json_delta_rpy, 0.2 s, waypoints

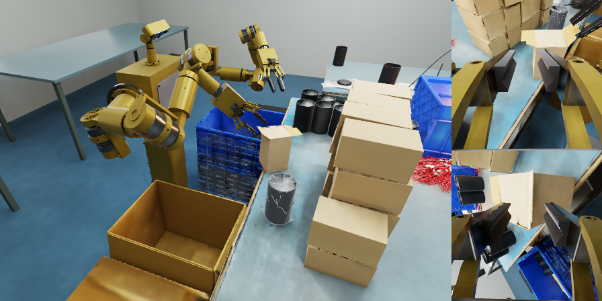R 494 -139 205, 59 40 -70, -58 -39 -71, 43. L 514 112 272, 48 -72 -50, -84 -55 0, 29. Camera 695 -1071 736, -28 78 -56, 94 34 0

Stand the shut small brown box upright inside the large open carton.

{"right": {"position": {"x": 3.1, "y": 1.2, "z": -4.1}, "rotation": {"roll": -0.2, "pitch": 0.6, "yaw": -0.7}, "grip": 0.50}, "left": {"position": {"x": 0.1, "y": 0.0, "z": 0.0}}}
